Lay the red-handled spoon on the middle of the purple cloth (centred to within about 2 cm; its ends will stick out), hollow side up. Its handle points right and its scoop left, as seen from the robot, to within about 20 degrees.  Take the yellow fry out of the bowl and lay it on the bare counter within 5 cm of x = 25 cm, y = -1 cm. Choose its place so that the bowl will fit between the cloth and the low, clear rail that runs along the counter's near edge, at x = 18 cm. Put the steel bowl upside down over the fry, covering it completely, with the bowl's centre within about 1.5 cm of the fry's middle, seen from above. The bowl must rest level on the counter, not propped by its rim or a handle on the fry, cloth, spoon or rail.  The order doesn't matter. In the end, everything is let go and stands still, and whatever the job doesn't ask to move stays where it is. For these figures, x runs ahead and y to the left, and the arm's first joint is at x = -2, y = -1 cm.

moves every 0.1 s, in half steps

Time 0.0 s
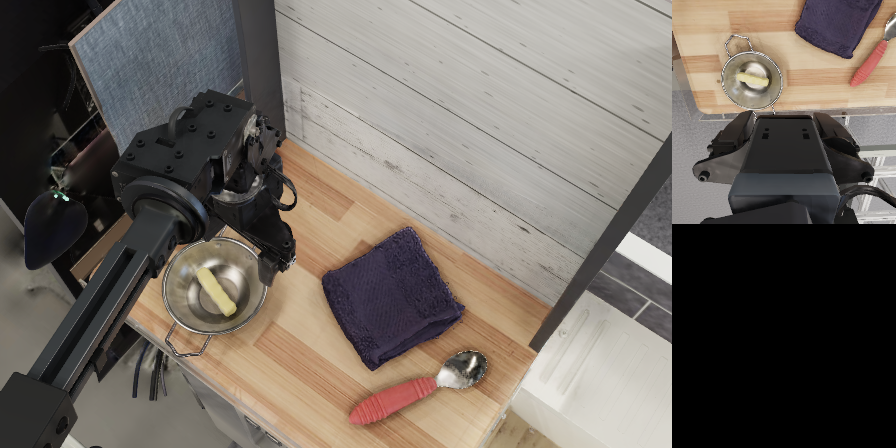C564 R475650314494599492422500562056

R522522495500508500486
R545548490502516502486
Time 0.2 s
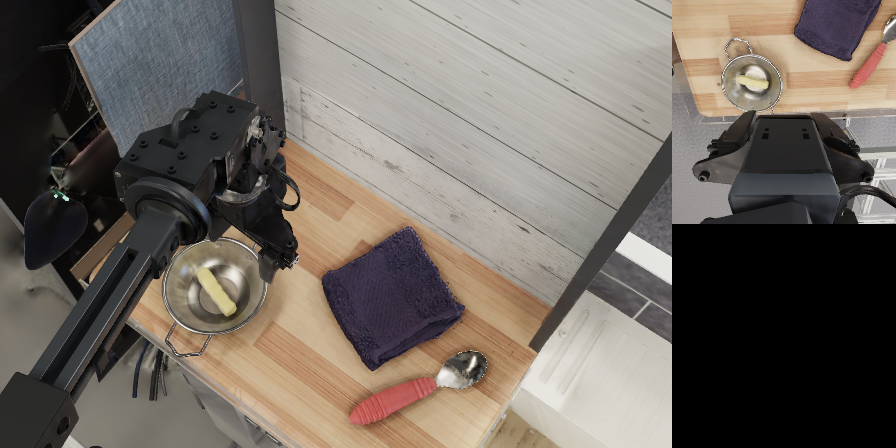C564 R477651315494600495423499564047

R572564479504526499491
R584580463502534500500
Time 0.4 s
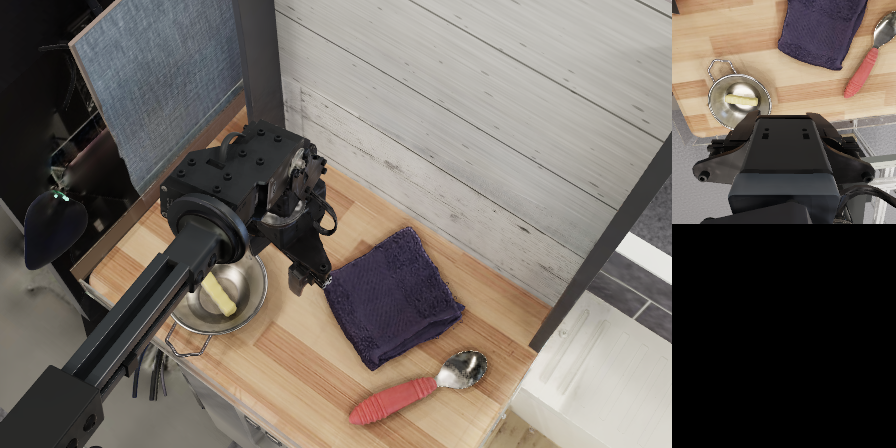C564 R485657313494600497430498572042

R586582451502536498500
R583582443502536498500
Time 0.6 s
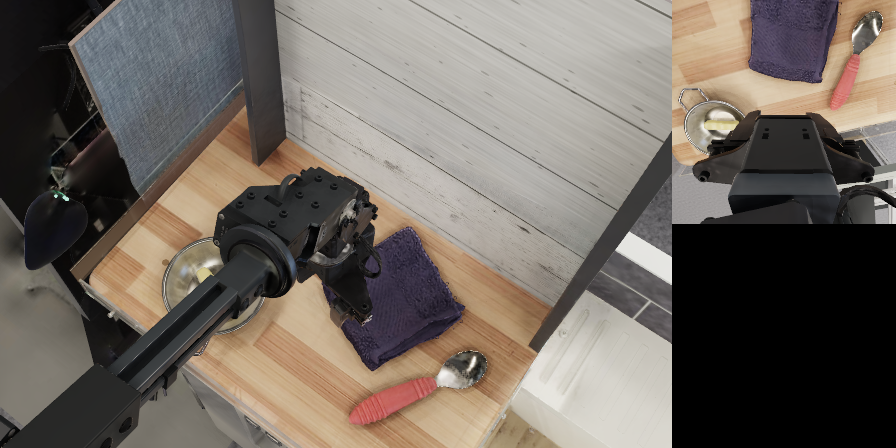C564 R493665310496600500440498580042

R576578434502536498500
R571576426502536498500
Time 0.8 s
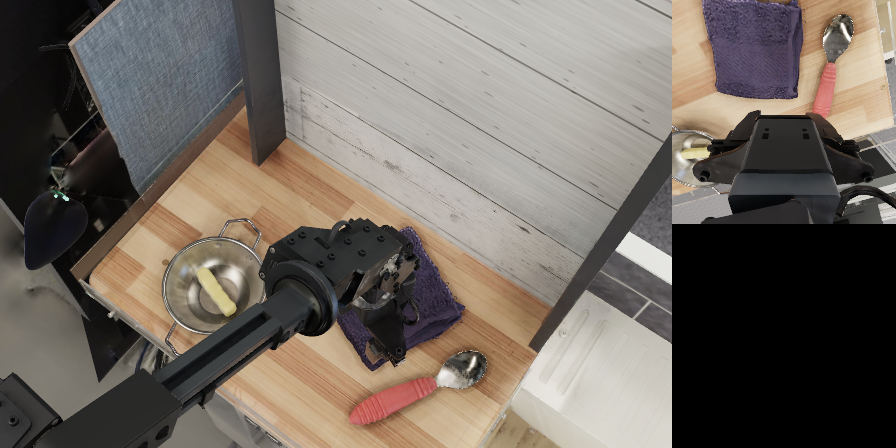C564 R501672304498600502450497586042

R552562431500528500500
R537550441500522500500
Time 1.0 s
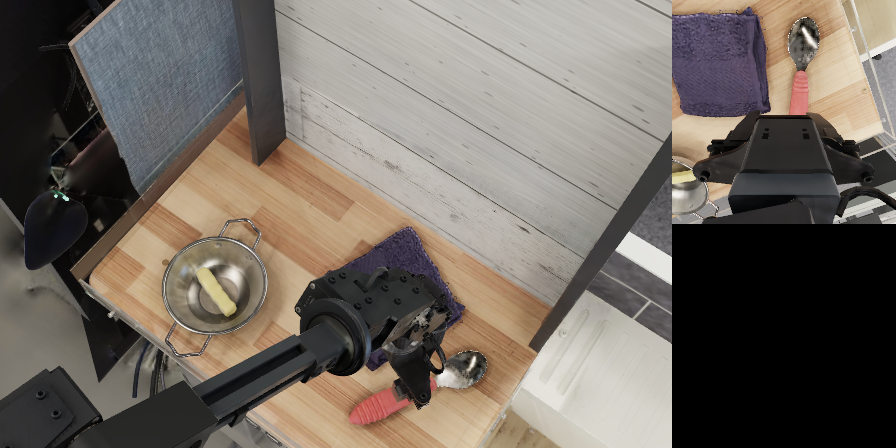C564 R506678298499600503458497591042

R518530465500512500500
R504514483
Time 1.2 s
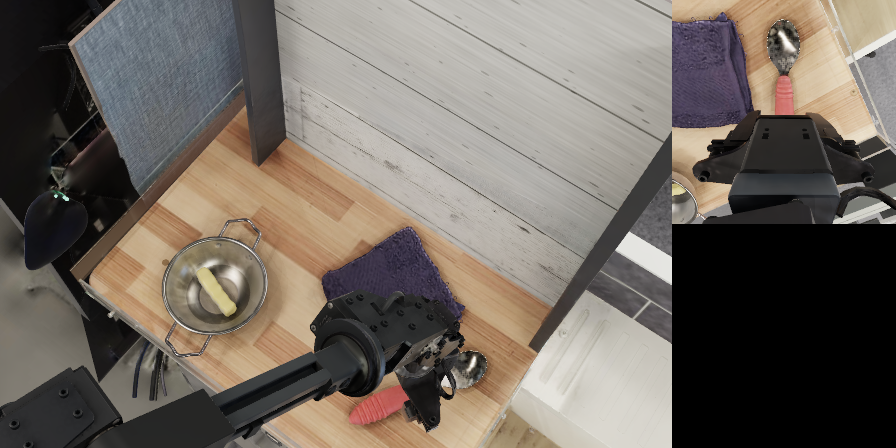C564 R508680296499600503461497592042

R497504494
R498504496
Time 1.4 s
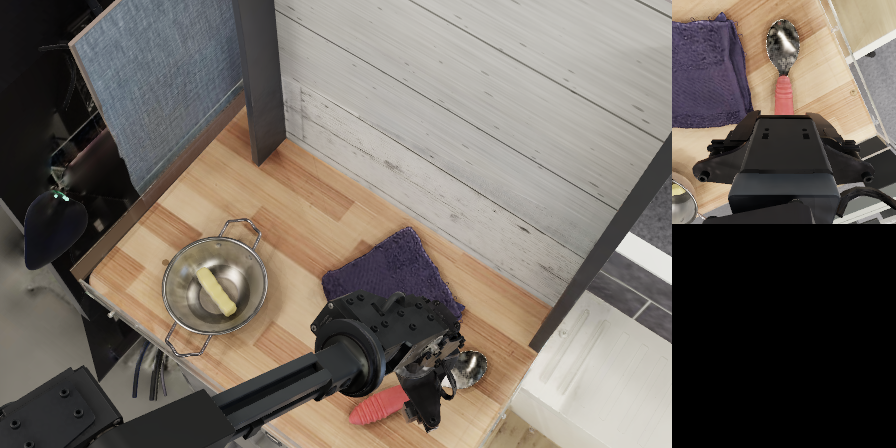C564 R508680296499600503461497592042

R497504494
R498502496
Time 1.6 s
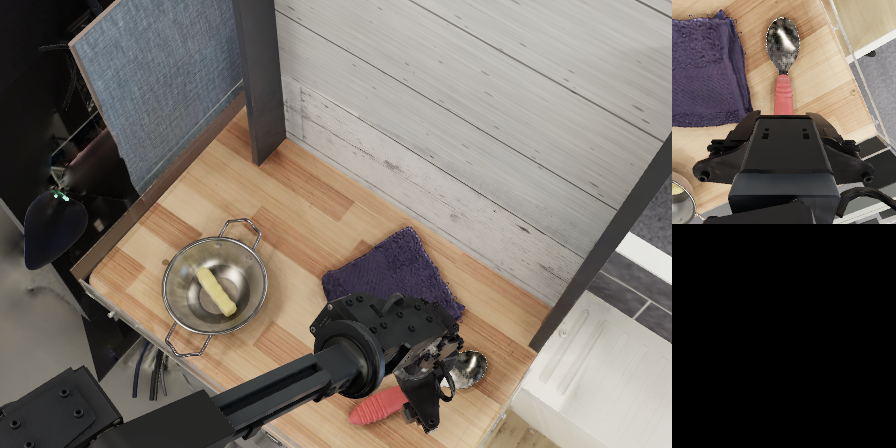C564 R508680296499600502461497592042

hold
hold
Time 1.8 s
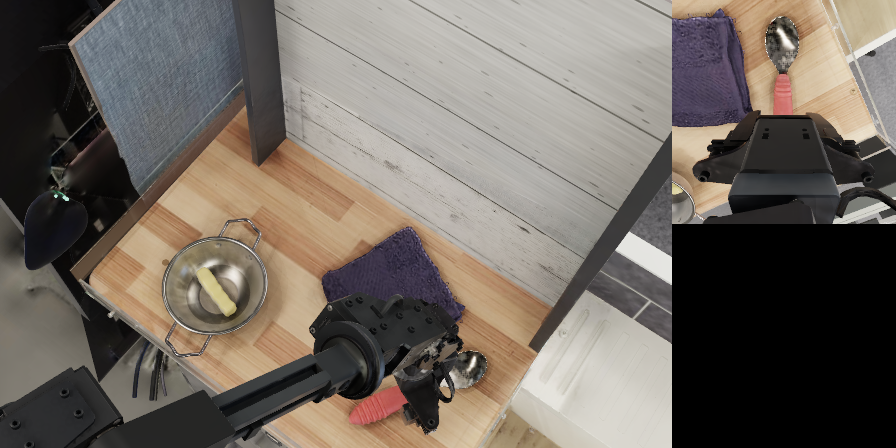C564 R508680295498600502461497592042

hold
R498514500
R497526504500498500500
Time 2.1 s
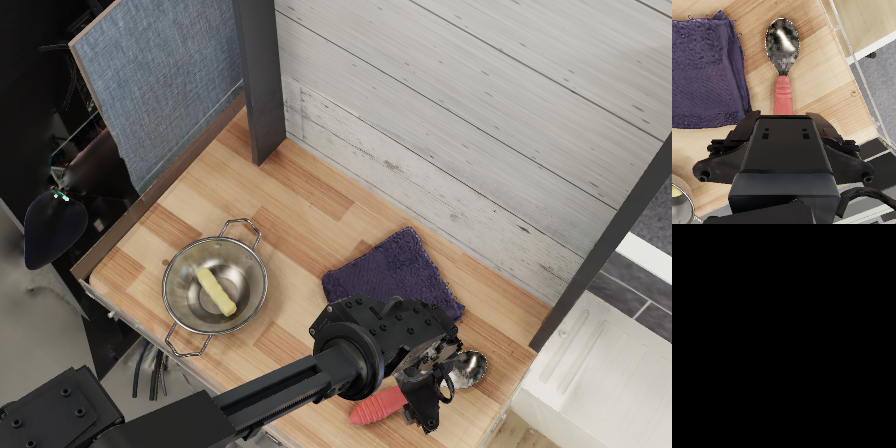C564 R508681296499600503461497592042

R494530503
R494526503498496502500
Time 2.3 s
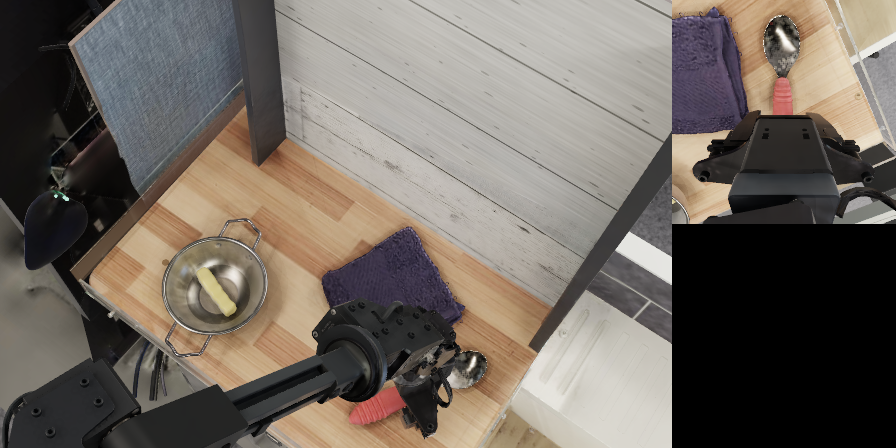C564 R508684296499600503461497592042

R494516503
R496514502
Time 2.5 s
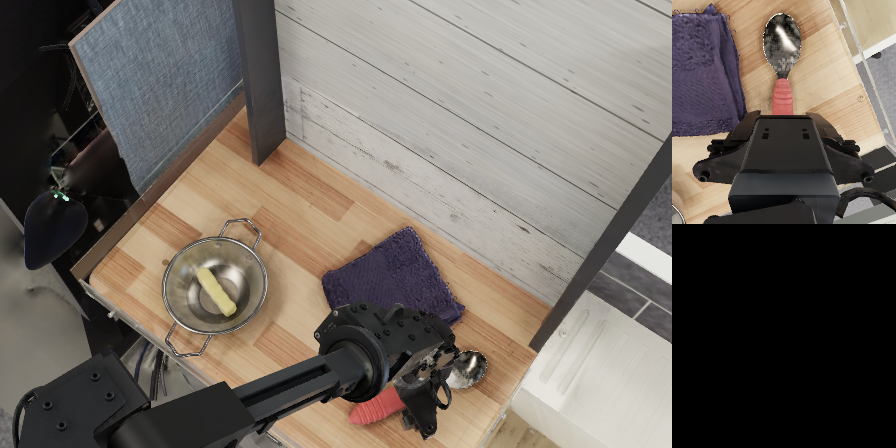C564 R508686295499600503460497592042

R496514502
R496516501
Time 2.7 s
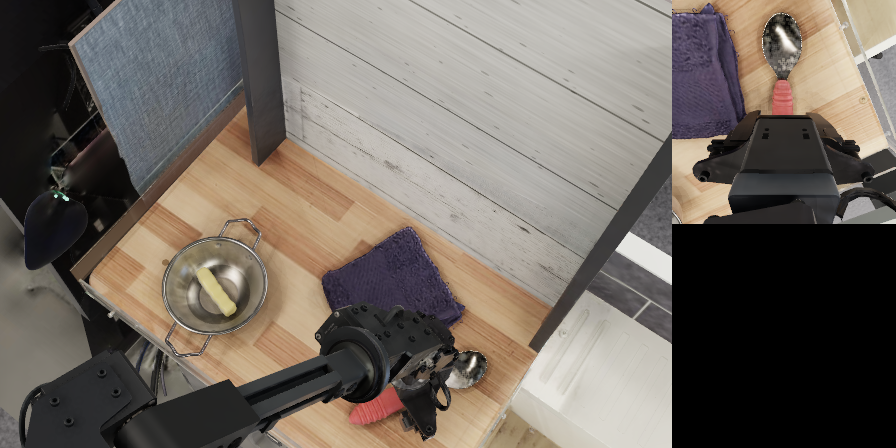C564 R508687295499600503460497592042

R496518502
R496514502
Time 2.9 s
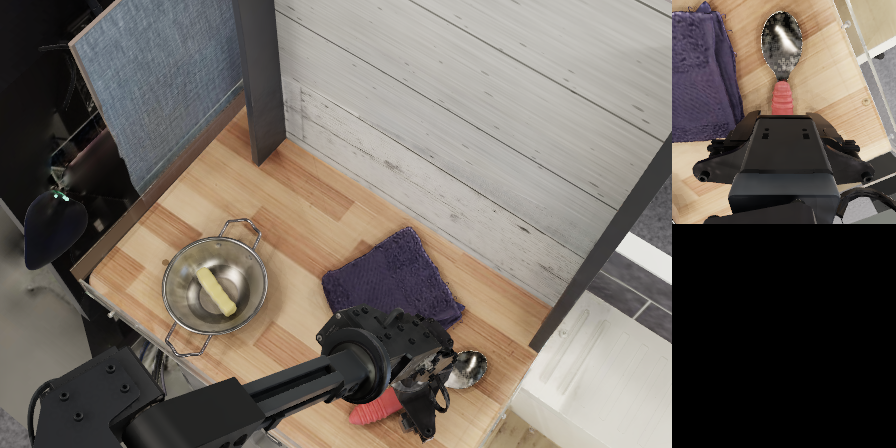C564 R508688295499600503460497592042

R496508502
R496502502
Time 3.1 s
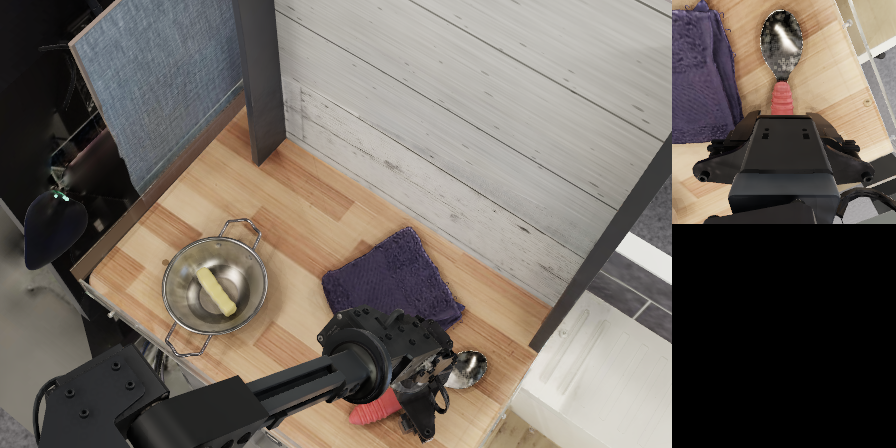C564 R508689295499600502460497592042

R496502502
R496502502
hold
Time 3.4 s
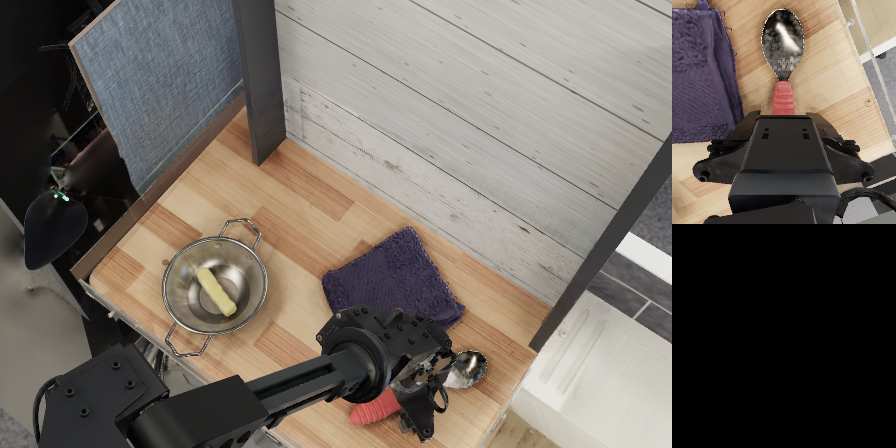C564 R508689296498600502460497592042

hold
hold
hold
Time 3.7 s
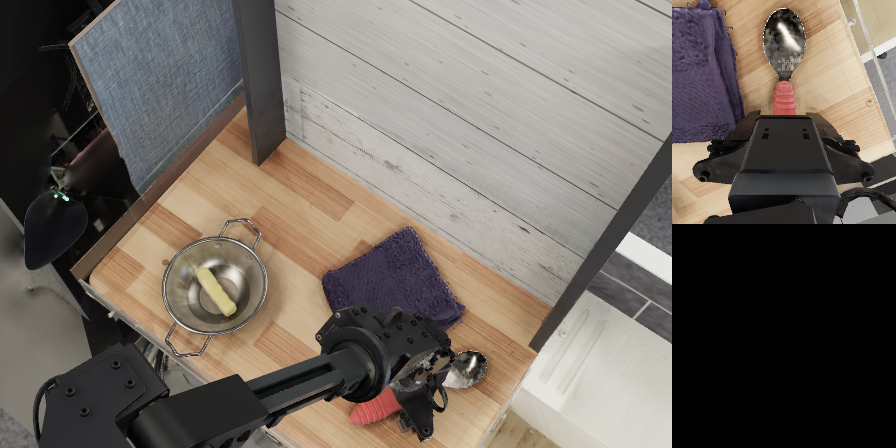C564 R507689296498600502460497591042

R500500500500500500460
R500500500500500500460
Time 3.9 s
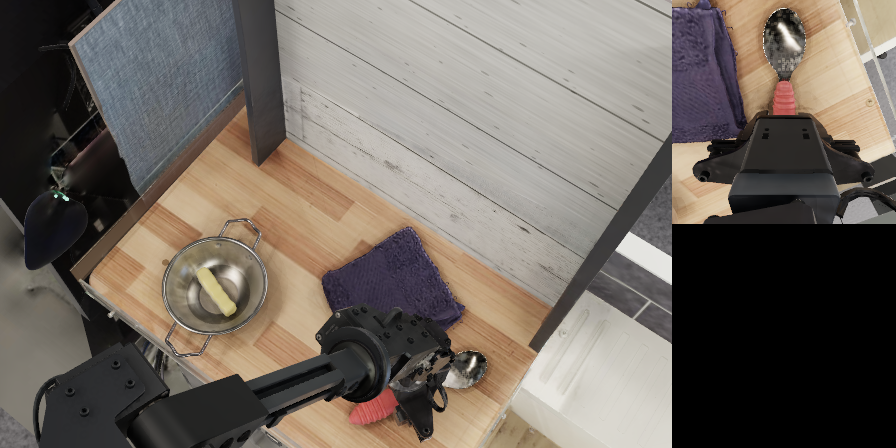C564 R507689296498600502460497591025

R498500498500500500472
R500500500500500500479
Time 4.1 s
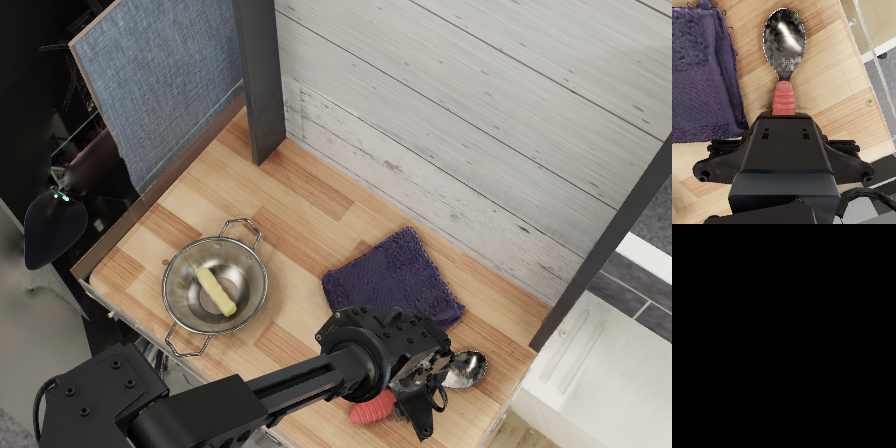C564 R507689296498600502460497591021

R500500500500500500479
R500500500500500500479
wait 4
R504464501500498498490
R509428505501494496490
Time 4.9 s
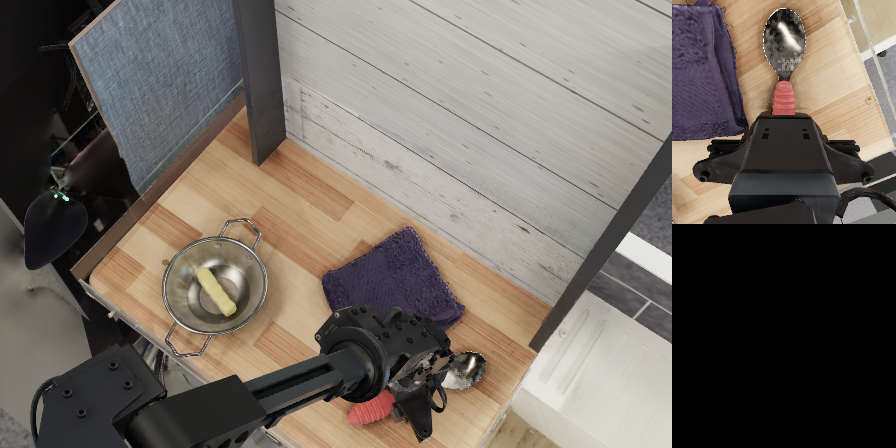C564 R507687295497600501459498591021

R512432515501466496490
R515448526503440496490
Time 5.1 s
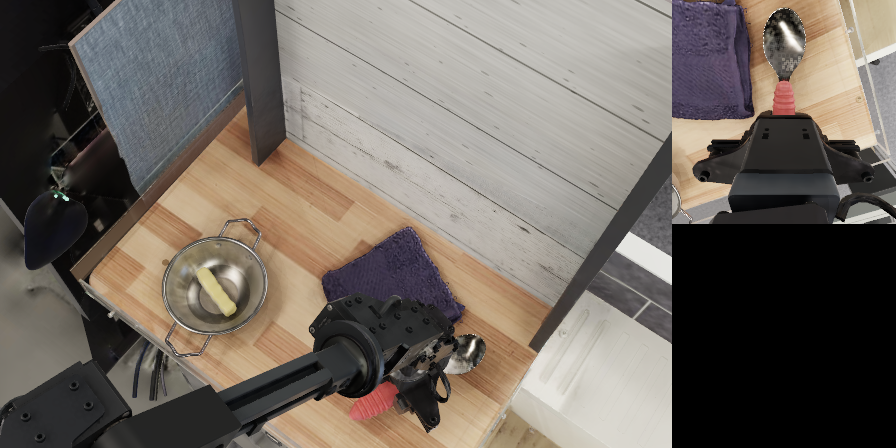C564 R507681296497600502445497584021

R512478531502432500490
R508496531500434502490
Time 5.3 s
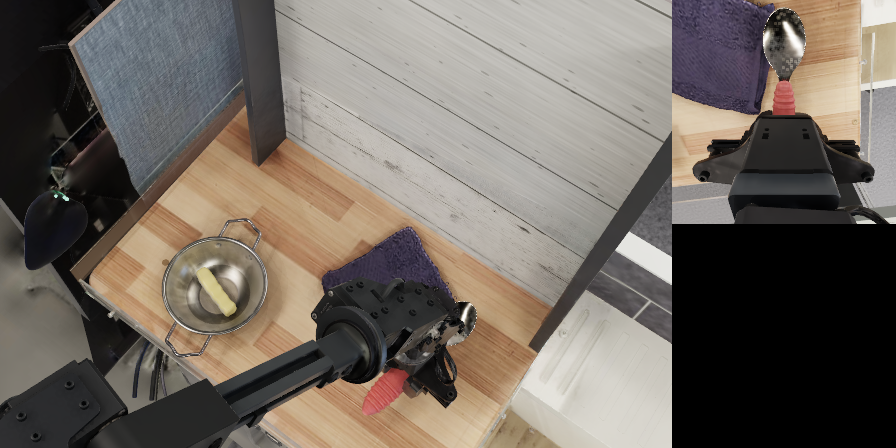C564 R508679299498600502426497567021

R508500529500432502490
R506500529500430502490
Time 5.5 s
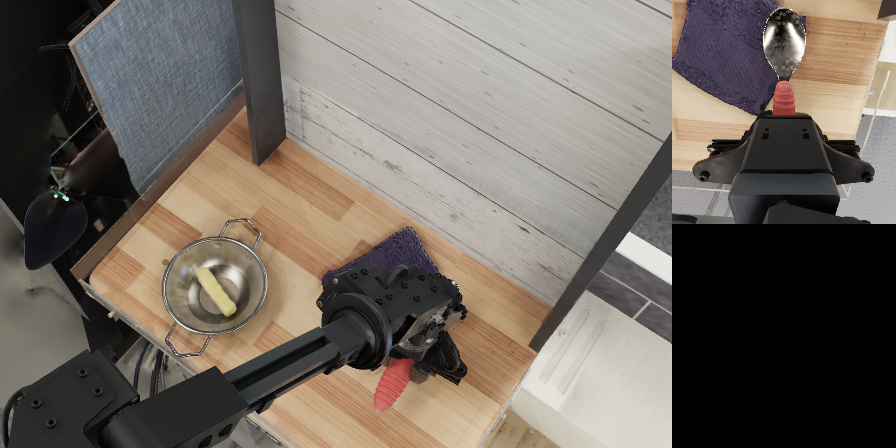C564 R509680301497600501411497546021

R508496529500432500490
R508496529500432500490
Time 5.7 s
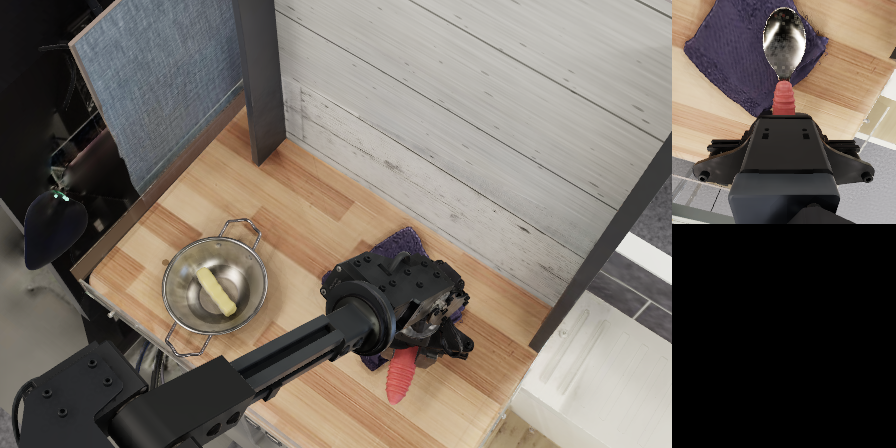C564 R510680303497600500402497522021

R506498529500432502490
R508496531502432500490
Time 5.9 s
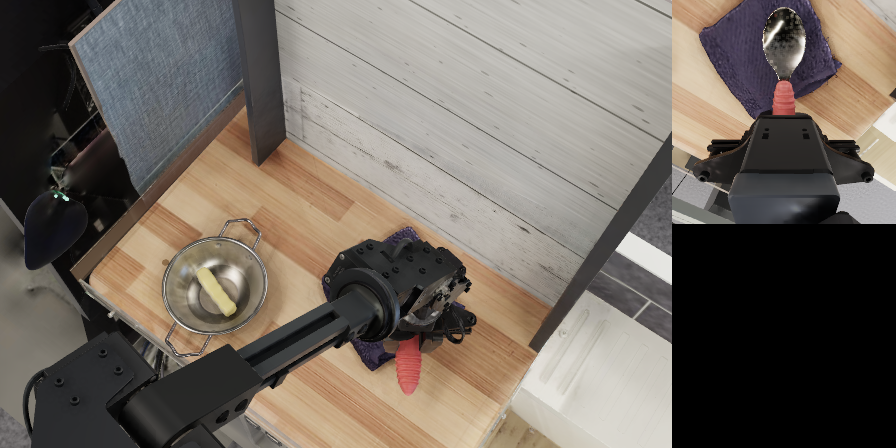C564 R511680306497600499400497496021

R506498531502432500490
R506498529500432500490
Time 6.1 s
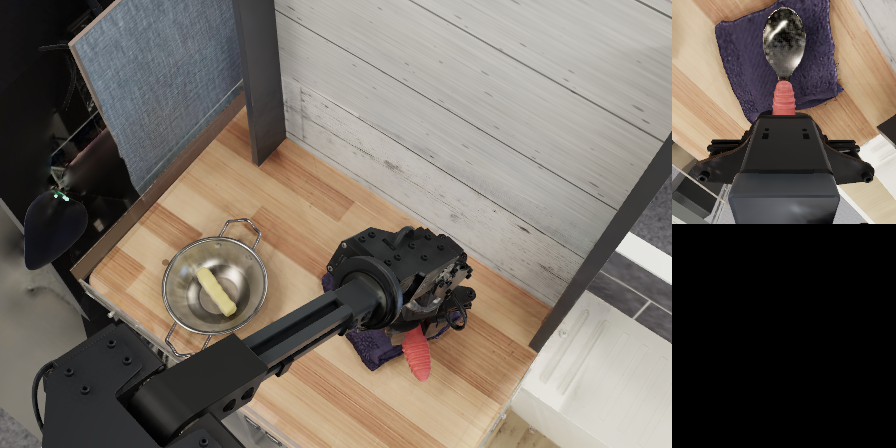C564 R511680308497600499404497471021

R504498530500430502490
R504498532502430502490
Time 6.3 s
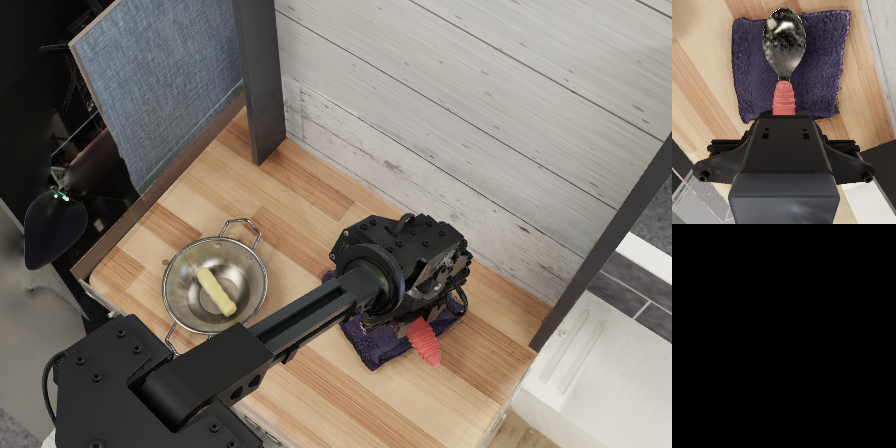C564 R512680311497600498415497447021

R504502530502438500490
R504504528502442500490
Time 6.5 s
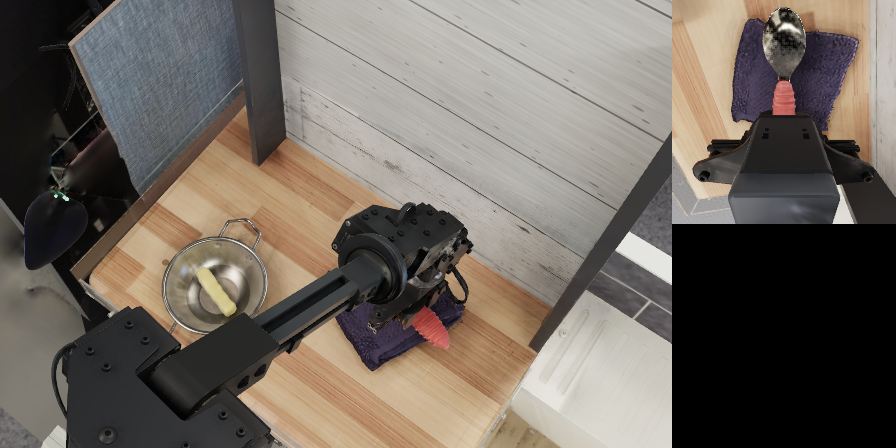C564 R512680313498600498425497434021

R503514522502460500490
R506522517504478498490
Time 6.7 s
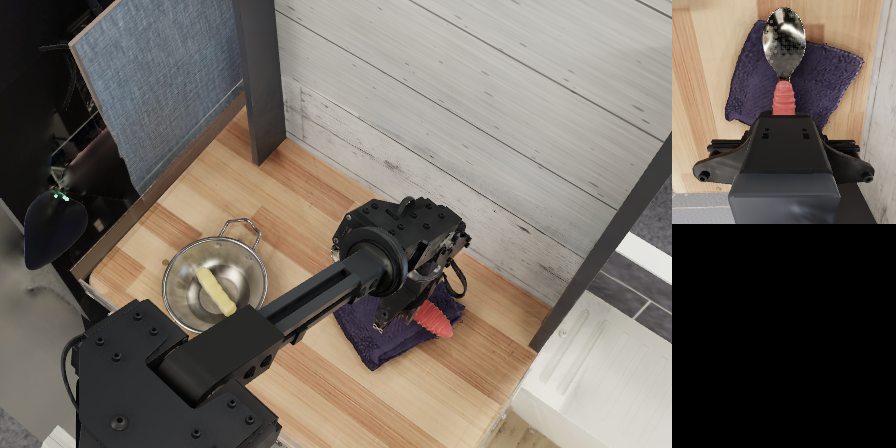C564 R512682315498600497438497421021

R503526506500490498490
R498526498498496500490
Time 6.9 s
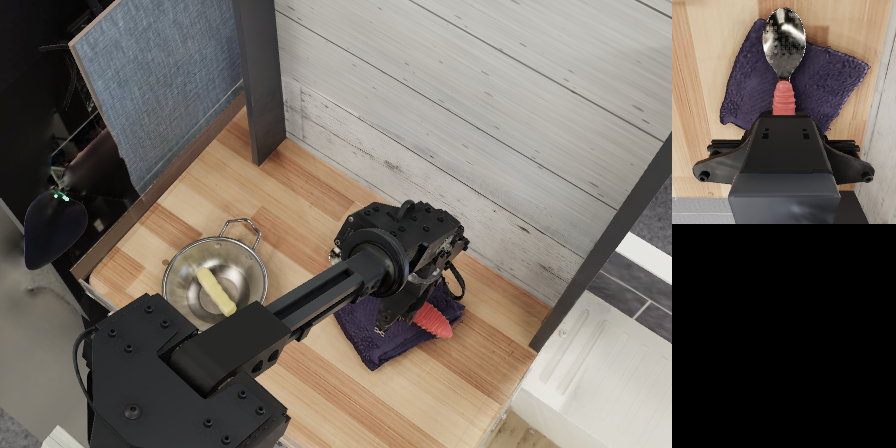C564 R513685316498600497441497420021

R498514498
R502504502
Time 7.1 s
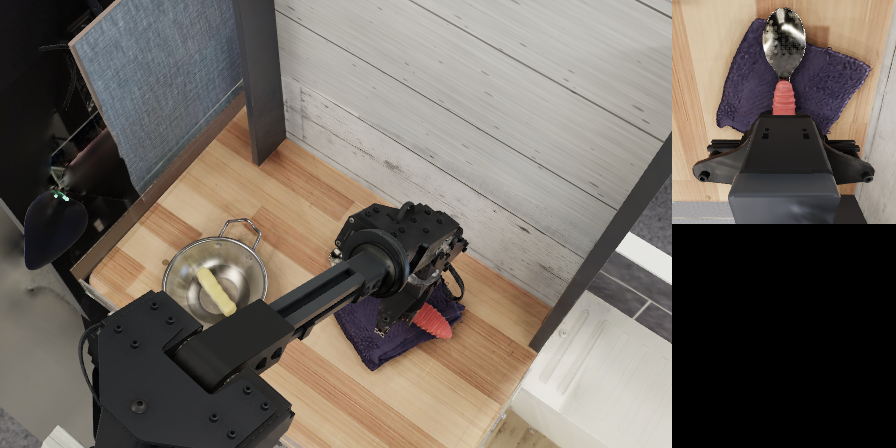C564 R513686316498600497441497420021

hold
hold
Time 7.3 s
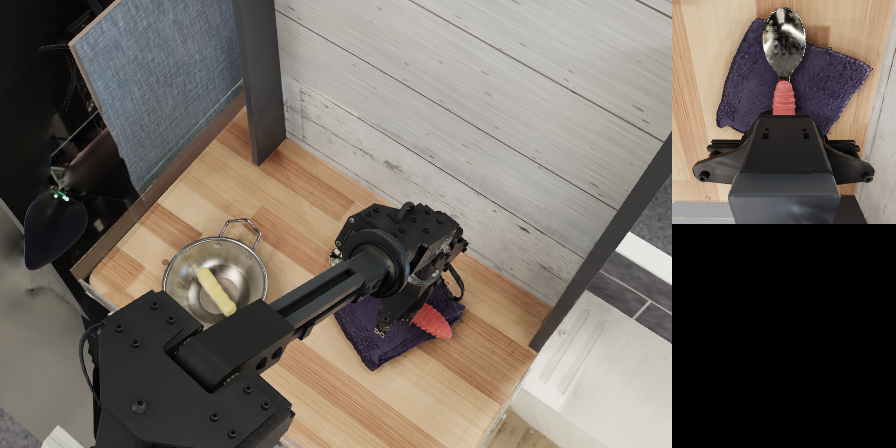C564 R513686316498600497441497420021

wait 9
R500500500500500500514
R500498500500500500511
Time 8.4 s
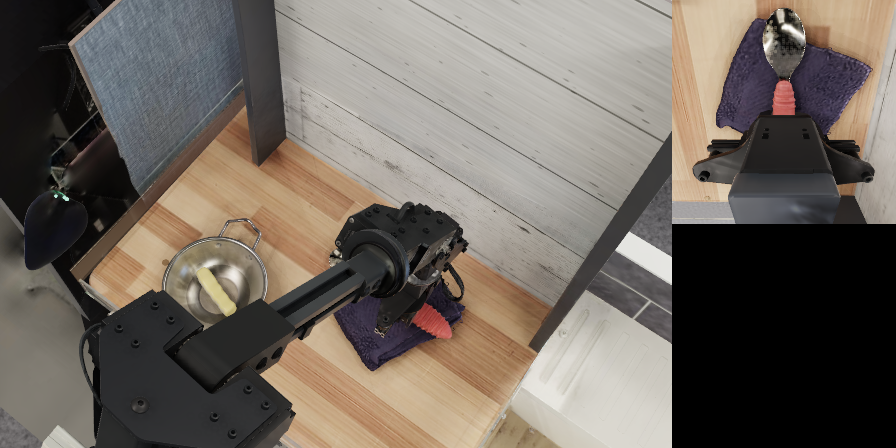C564 R513686316498600497441497419027

R500500500500500500509
hold
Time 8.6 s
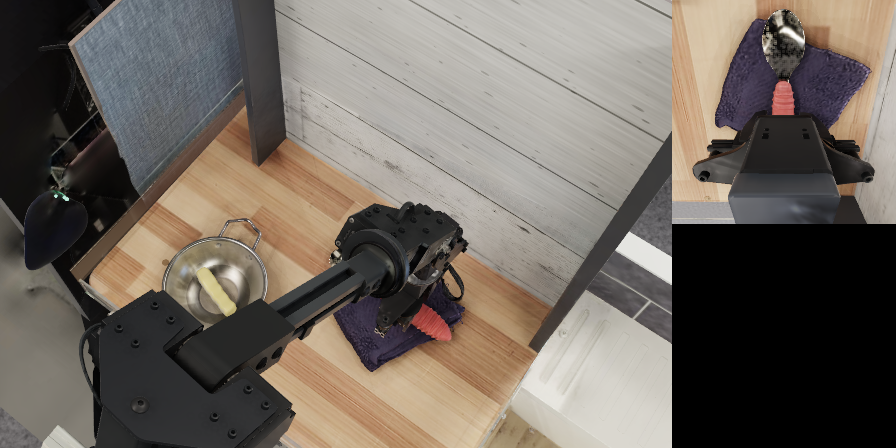C564 R513686316498600497441497419031

hold
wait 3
R498464502500502498500
